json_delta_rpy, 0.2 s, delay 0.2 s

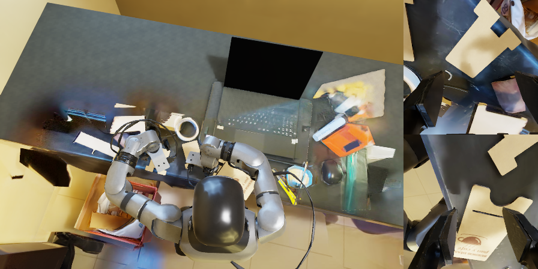R 211 14 38, -3 -7 -100, 95 -33 0, 51. L 264 225 69, 0 1 -100, -47 88 1, 80. Camera -15 44 1107, 33 1 -94, 2 -100 0

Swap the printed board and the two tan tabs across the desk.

{"right": {"position": {"x": -0.2, "y": -0.1, "z": 0.3}, "grip": 0.62}, "left": {"position": {"x": -6.7, "y": 0.9, "z": -8.7}, "rotation": {"roll": 0.7, "pitch": -5.6, "yaw": -12.3}}}
